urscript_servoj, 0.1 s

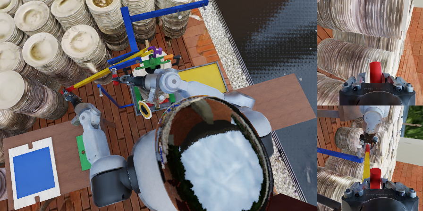R joints -36 64 -22 115 -64 9 -36, 424 173 654, 45 81 -37, 1 41 91, 24. L joints 70 -70 -36 -91 -129 -26 -5, 522 495 474, 81 47 -35, 19 36 91, 38. Camera 50 58 1474, 22 -6 -97, -28 -96 0
servoj([-0.6352, 1.1227, -0.3842, 2.0136, -1.1107, 0.1488, -0.6296]) # right
rq_move(195) # right
servoj([1.2260, -1.2258, -0.6299, -1.5900, -2.2582, -0.4583, -0.0807]) # left
rq_move(162) # left

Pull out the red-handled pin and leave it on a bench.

servoj([-0.6526, 1.1149, -0.3966, 2.0381, -1.1252, 0.1358, -0.6398]) # right
rq_move(255) # right
servoj([1.2387, -1.2351, -0.6161, -1.5795, -2.2694, -0.4535, -0.1034]) # left
rq_move(173) # left
